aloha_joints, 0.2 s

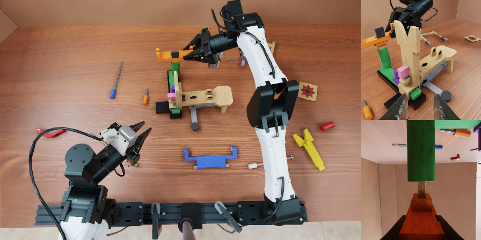R joints 11 156 151 -71 -67 106, 506 5 147, -8 92 -38, -100 -8 4, 28. L joints -5 29 11 4 39 11, 232 127 199, 71 -68 -20, -69 -72 -2, 25. Camera 62 30 787, 31 0 -95, -1 -100 0
[-0.086, 0.514, 0.191, 0.069, 0.677, 0.189, 0.27, 0.193, 2.722, 2.631, -1.245, -1.173, 1.858, 0.29]

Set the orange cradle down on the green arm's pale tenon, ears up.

[-0.086, 0.514, 0.191, 0.069, 0.677, 0.189, 0.27, 0.190, 2.713, 2.615, -1.236, -1.178, 1.856, 0.17]
